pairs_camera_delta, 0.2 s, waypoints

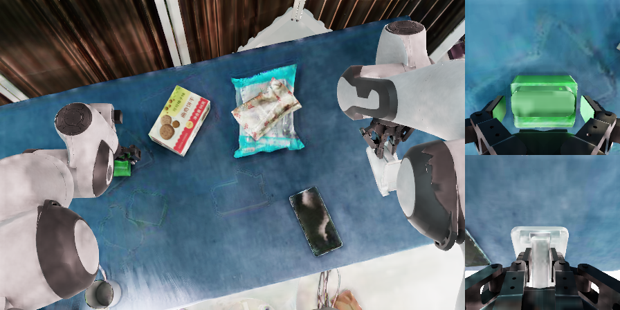R 355 -13 1159, 12 68 72, 97 -23 6, 19. L -294 13 1247, 1 25 97, 100 -1 0, 83. Camera 1245, 0 -24 -97

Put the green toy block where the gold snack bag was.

R: position x=+0 y=+0 z=+0 grip=-19 | L: position x=-1 y=+0 z=-1 rotation rx=+0.0 ry=+0.1 rz=+0.5 grip=+2
